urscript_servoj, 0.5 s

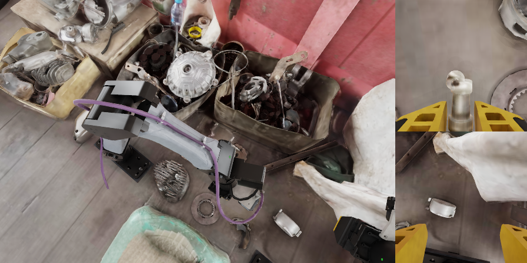R joints -5 52 64 -77 -7 -15, 187 -305 268, 43 9 -90, 21 -98 0, 56. L joints -68 108 64 -32 5 21, 130 -44 59, 1 -26 -97, -100 -1 -1, 19. Camera -9 -28 772, 30 24 -92, 62 -78 0
servoj([-0.0903, 0.9125, 1.1206, -1.3393, -0.1308, -0.2705]) # right
rq_move(100) # right
servoj([-1.1856, 1.8808, 1.1199, -0.5638, 0.0907, 0.3692]) # left
rq_move(202) # left

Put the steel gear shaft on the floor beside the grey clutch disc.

rq_move(98) # right
servoj([-1.2038, 1.9531, 1.0833, -0.3546, 0.1365, 0.3417]) # left
rq_move(255) # left
